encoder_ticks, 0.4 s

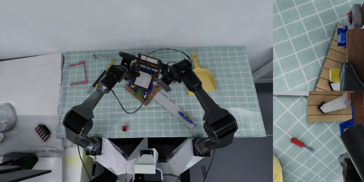R joints 27 95 -87 2 65 -116, 355 -106 220, 29 18 -94, 55 77 32, 19. L joints -30 101 -82 4 44 -12, 402 78 187, 47 -21 -86, -37 -93 2, 19. Camera 0 -11 1062, 30 6 -95, 1 -100 -6
2357,3133,1053,2072,2784,729,19,1711,3194,1116,2093,2554,1913,19

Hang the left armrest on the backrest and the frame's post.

2366,3137,1049,2069,2787,728,0,1711,3194,1116,2093,2554,1913,0
